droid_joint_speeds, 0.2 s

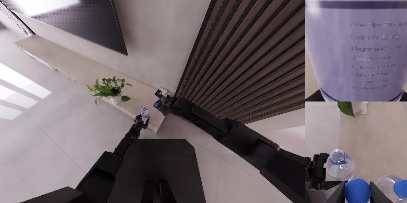R joints -19 27 53 -106 -32 3 47, 466 2 249, 40 64 -66, 85 -53 0, 28. L joints -5 -5 -17 57 -4 -12 32, 466 78 56, 87 -48 -12, -48 -88 1, 59. Torso joints 207. Base. Camera 220 24 713, 50 0 -87, 0 -100 0

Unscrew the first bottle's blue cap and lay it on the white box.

[0.41, -0.13, -0.23, -0.25, 0.46, -0.60, 0.21, 1.00, 0.09, -0.09, 0.04, -0.04, 0.06, -0.11, 0.01, 0.82, 0.000, 0.000, 0.000, 0.00]
